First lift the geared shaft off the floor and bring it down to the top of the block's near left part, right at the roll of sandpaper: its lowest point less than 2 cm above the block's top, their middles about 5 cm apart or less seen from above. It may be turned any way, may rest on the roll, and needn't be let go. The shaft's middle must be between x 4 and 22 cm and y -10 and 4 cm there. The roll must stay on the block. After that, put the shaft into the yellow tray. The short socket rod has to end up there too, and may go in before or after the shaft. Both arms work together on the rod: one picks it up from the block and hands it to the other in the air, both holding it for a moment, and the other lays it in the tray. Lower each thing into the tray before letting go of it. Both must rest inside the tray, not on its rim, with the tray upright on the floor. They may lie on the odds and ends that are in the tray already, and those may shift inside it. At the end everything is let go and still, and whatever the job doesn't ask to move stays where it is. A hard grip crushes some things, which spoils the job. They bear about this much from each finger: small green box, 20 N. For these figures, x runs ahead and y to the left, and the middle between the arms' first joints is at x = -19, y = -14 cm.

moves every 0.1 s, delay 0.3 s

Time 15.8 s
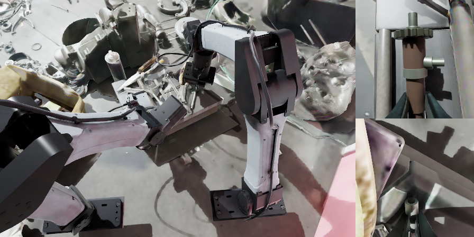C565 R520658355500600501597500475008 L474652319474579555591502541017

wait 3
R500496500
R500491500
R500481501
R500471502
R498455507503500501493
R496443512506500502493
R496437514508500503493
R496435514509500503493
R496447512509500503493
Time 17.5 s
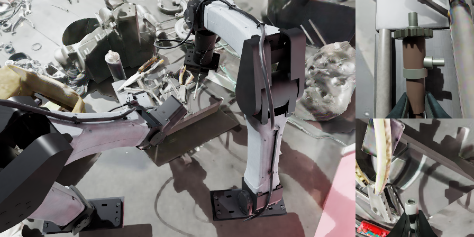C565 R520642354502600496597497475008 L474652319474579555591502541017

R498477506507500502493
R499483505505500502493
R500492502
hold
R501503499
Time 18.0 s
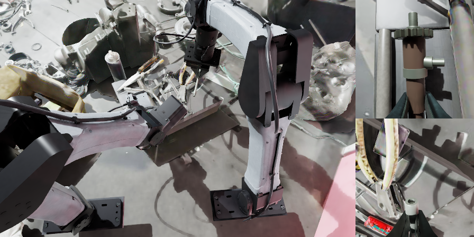C565 R520637355500600501597500475008 L474652319474579555591502541017

R500503499
R500503499
R501503499
R501503499
R501503499
R500503499
R500502499
R500502499
R500502499
R500502499
R500502499
R500502499
R500502499
R500502499
R500502499 L502489501
R500502499 L504477502
R500502499 L503462504500502499490
R500502499 L505448510502505495490
R500502500 L508451512504505493490
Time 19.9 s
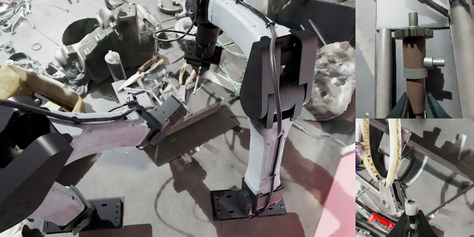C565 R520635355500600502597501475008 L473652318472579554591504541017

L493462509502508494490
L477474504498510496490
L465478499496513498490
L461487495495515500490
L462494493494516500490
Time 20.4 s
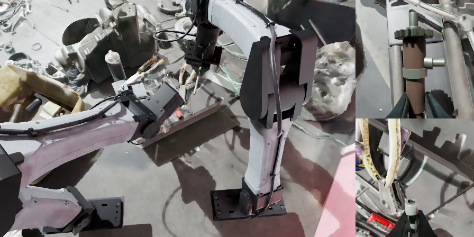C565 R520635355500600502597501475008 L471639319476580555593503537017

L466498494494516500490
L468497495496517499490
L469497496496518498490
L470497496497518498490
L471497497497518497490
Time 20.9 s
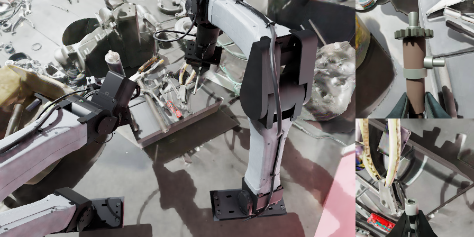C565 R520635355500600502597501475008 L451636318481583552596505528017

L471497497497519497490
L473496498498519496490
L474496497499520496490
L475495498499521496490
L476494499499521496490
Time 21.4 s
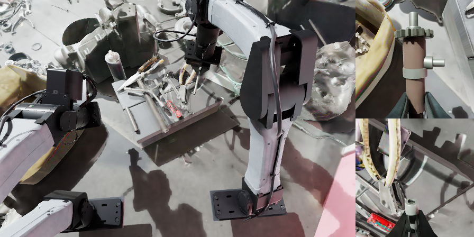C565 R520635355500600502597501475008 L433636316486587548598506518017

L475492503500521496490
L472486508503521496490
L471482512505520496490
L471482512506520497490
L471483512506520497490
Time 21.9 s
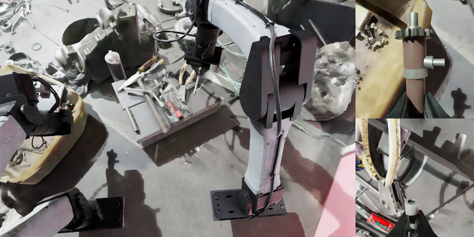C565 R520635355500600502597501475008 L416640311494591540600504505017

R493500496501494498493 L469484512506519497490
R486500492502489496493 L467484512506519497490
R476499486503482494493 L465487512506518498490
R471496483504477493494 L464489512507518498490
R471493483506474492494 L465494512507518498490
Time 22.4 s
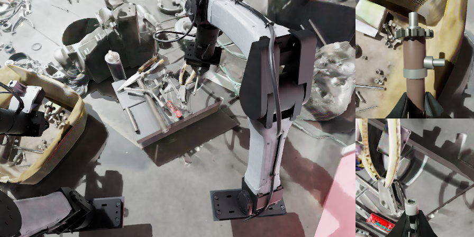C565 R519636355500600501597500476008 L401639310503593535600500491017

R473489485507474492494 L466498511506519498490
R474486486508473492494 L469504511506518498490
R474483487509473492494 L470509511507516498490
R474482487510473493494 L475514511508512498490
R473481487510473493494 L478518511509508498490
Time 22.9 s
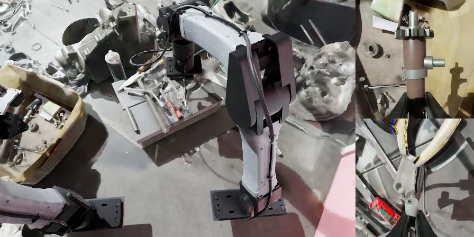C565 R506640346508600502600492506008 L384643309510595530597498474017

R473479488510473493494 L483522512509505498490
R473479488510473493493 L484524513509503498490
R472479489510474494493 L490527512509502497490
R472480490510474494493 L495530511508502496490
R471481492510474494493 L502531509508502495490
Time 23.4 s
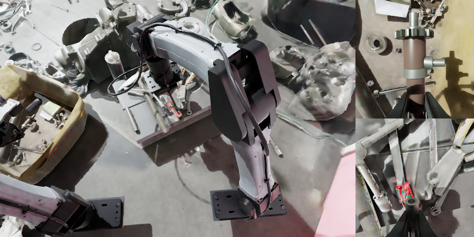C565 R494641338515598510590482539008 L375656308514595527593497464017

R469481493509473494493 L508533506507501494490
R467482494509473494494 L511529505507501493490
R465484496509473494494 L510525505506501493490
R466489495508473492494 L509517506507501494490
R466492495508473492494 L508511507507500494490
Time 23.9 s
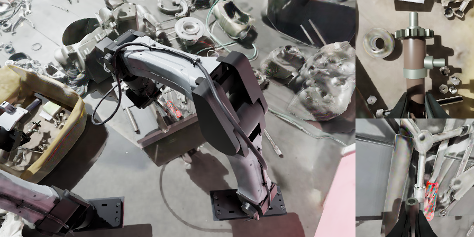C565 R483640331517596522571473565008 L371670310512595529593500463017

R466491495509473493494 L509506506506500494523
R466489496510473495494 L510506505505500494523
R469487498511476497493 L510490504504500494517
R474487500510478498493 L510472504504500494500
R478489500510480498493 L507457506505500496500
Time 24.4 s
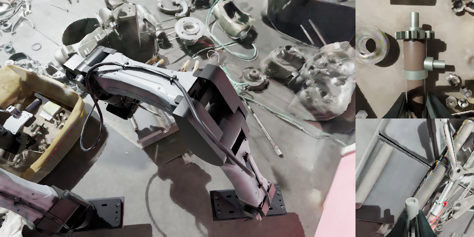C565 R470640326515593533542464583008 L371676310512594531593500463029

R487490500508486497493 L498458512507500500500
R490491497507486496493 L493453518507501502500
R486490497508486498493 L495451518505502501500
R484490497508484498493 L495447518504502502500
R489489496507487498493 L493453520505502504500
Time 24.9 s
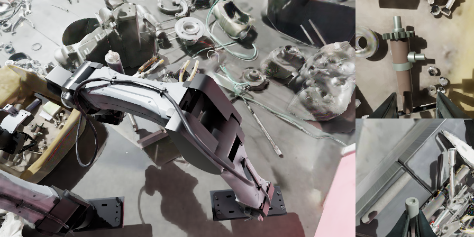C565 R460639324506590543521457588008 L374670308516595528593495463038

R490487497507488498493 L494458519504502504500
R491486498507490499493 L498464515503501502500
R491484499507491500493 L498465514503501502500
R493485498506492500493 L498466515504500502500
R494484499506493500493 L498468514505500502500
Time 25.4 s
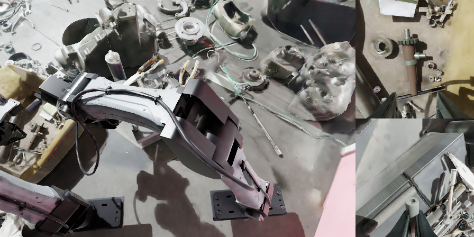C565 R455641323500588548507452588008 L373657310516596525592495460038

R494483499506494501493 L499471514505500501500
R494482499506494501493 L499473513505500501500
R495482499505495501493 L499474513505500501500
R495481500505495502493 L500474513505500501500
R494480500505496502493 L500473513505500501500
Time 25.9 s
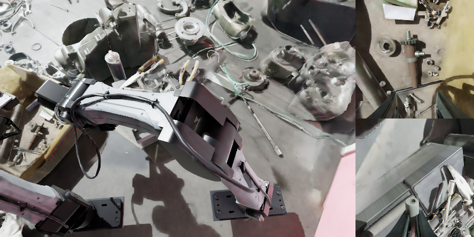C565 R452642322497587550499450587008 L372651312515596522591495459038

R496480499505497502493 L500475513506500501500
R497480499505497502493 L500478512506500501500
R498480500505498502493 L501480511506499501500
R498480501505499502493 L501481511506499500500
R498479501505499503493 L501482511506499500500
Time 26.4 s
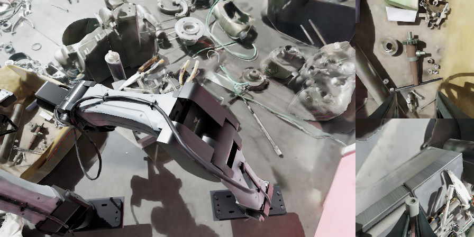C565 R451642322495586551495449586008 L372648312514597521591495459038

R498480500504499503493 L502482511506500500500
R498483501503499503493 L502484511506500500500
R499489501 L502489509505500499500
R500498501 L502496505503500498500
L502500502
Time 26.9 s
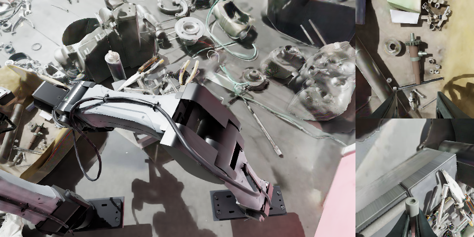C565 R450639322494584553494447584008 L372645313513597523591498459038

R500502500
R501502499
R500502499
R500502500
L500502499
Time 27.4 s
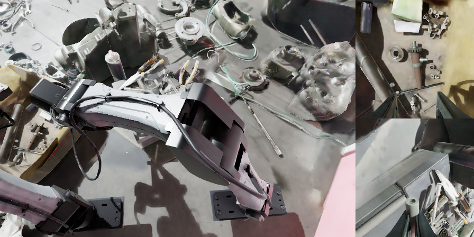C565 R450637322492584554494445583008 L372643315514595527591498459038

L500502499
L500502499
L500502499
L500502499
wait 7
R493500498501495500493 L503487502497501501500
R486500497503490500493 L507473504496501502500
R481501495505486499493 L507461509495502505500
R489503493503489497493 L502469508497501506500
R489504492504487496493 L506468509498501508500
R486504494505485497493 L514466508496501507500
R485504494505484496493 L518463509496501507500
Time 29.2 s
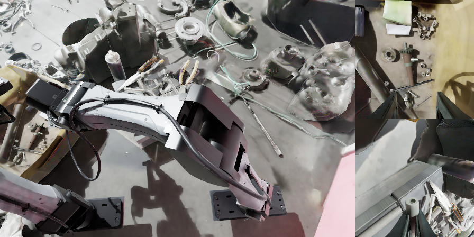C565 R445636322485581557489442581008 L376637317517596521590494456038

R482503492506481495493 L521464512497501508500
R477503491507478496493 L525469511496500508500
R484505491505482495493 L518478507497499507500
R484507490505481494493 L520482507498499507500
R478507491506479495493 L524484506497499507500
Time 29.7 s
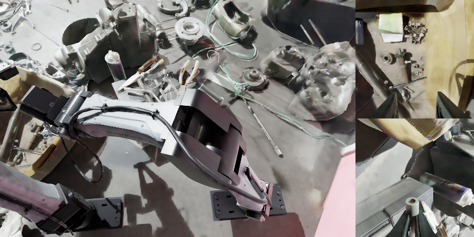C565 R437636321474576559476435572008 L384626321514598513588494452038

R473508490507475495493 L532486507496499506500
R472512488508473494493 L536489508497499506500
R472517487508472492493 L535493506497498506500
R472522486508472491493 L535496504496498506500
R473525486507473490493 L534500501495498505500
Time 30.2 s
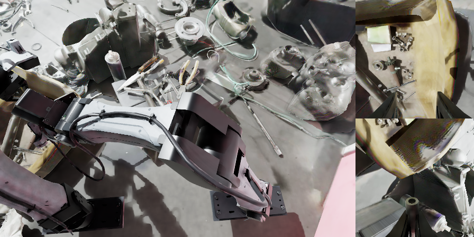C565 R427632320458569559461428557008 L397622326510599507586495449038

R475523487506475491493 L529503498495497504500
R477518489505478494493 L523503496496497503500
R481510492503485497493 L513502494497497503500
R487506494502490498493 L511501493497497503500
R490505496500494499493 L510501493497498503500
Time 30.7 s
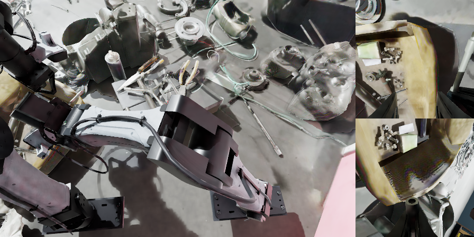C565 R417635317445566551442426534008 L412621331506600504584497446038

R492506497500496500493 L512502494497498503500
R492505498 L510502494497499503500
R493506498 L509502494497499502500
R495506499 L507502494497499502500
R496504499 L507503495497499502500
